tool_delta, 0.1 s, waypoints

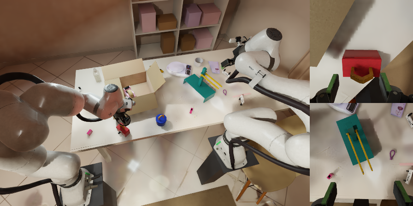R 448 692 775, -12 89 43, 97 0 25, 85. L -217 969 545, 0 100 0, 80 0 -60, 64. Camera 1084, 0 81 59, 100 0 0

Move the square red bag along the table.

L489502504500499501499
